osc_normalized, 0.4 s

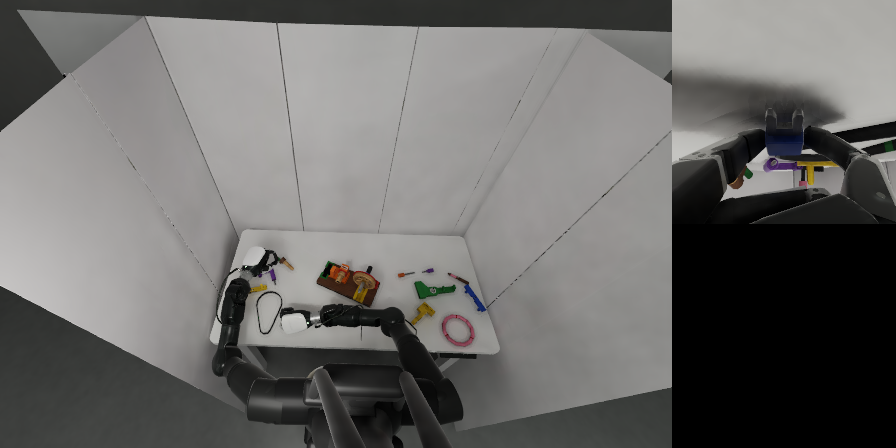R 358 248 12, 62 39 -68, -53 85 0, 26, tips -8 126 177, -6 173 177, -9 119 109, -35 125 113, -59 129 105. L 550 306 145, 30 -54 -79, 88 -16 45, 0, tips 4 145 172, 6 162 174, 12 121 112, 39 124 115, 64 129 106. Camera -107 55 1200, 64 -1 -77, 1 -100 1

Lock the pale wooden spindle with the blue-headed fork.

[-0.003, -0.062, 0.320, 0.066, 0.146, -0.078, 1.00, 0.000, 0.000, 0.000, 0.000, 0.000, 0.000, 0.000, 0.000, 0.000, 0.000, 0.000, 0.000, 0.000, 0.000, 0.000, 0.000, 0.000, 0.000, 0.000, 0.000, 0.000, 1.00, 0.000, 0.000, 0.000, 0.000, 0.000, 0.000, 0.000, 0.000, 0.000, 0.000, 0.000, 0.000, 0.000, 0.000, 0.000]
